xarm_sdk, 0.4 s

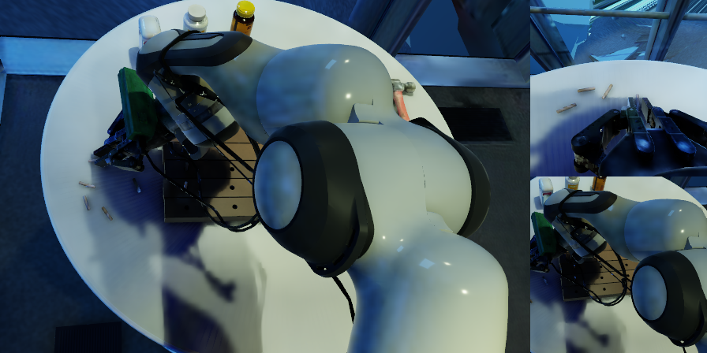R 598 294 18, -14 71 -69, 98 18 -1, 18. Camera 105 192 850, 48 -22 -85, -6 -98 21
arm.set_servo_cartesian([597.5, 293.8, 18.1, -179.3, -46.6, 99.8])
arm.set_gripper_position(173)

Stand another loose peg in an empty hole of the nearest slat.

arm.set_servo_cartesian([600.7, 293.8, 13.6, -180.1, -45.0, 100.1])
